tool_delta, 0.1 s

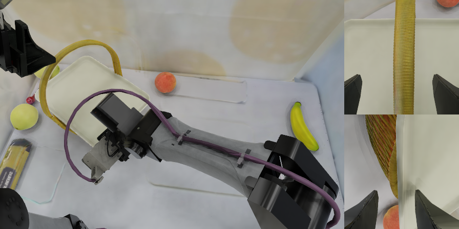R -129 598 286, -44 83 35, -64 -56 53, 31. L -282 383 362, 53 49 69, 79 0 -61, 60. Camera 700, -1 88 48, 100 1 0

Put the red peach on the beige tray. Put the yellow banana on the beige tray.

R498497473500498501501 L502501501501500499501
